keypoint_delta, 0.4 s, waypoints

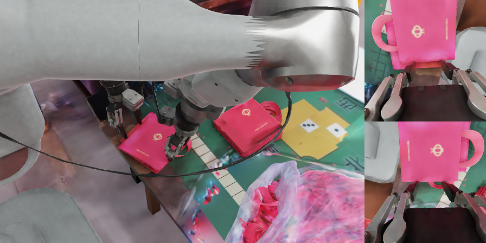R -14 735 574, -18 97 15, 56 -3 83, 61. L -144 741 660, 18 98 -11, -56 1 -83, 61. Camera 778, 0 73 68, 100 0 0

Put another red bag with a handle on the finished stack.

R496462502501499505495500498 L502463499503499500504499500
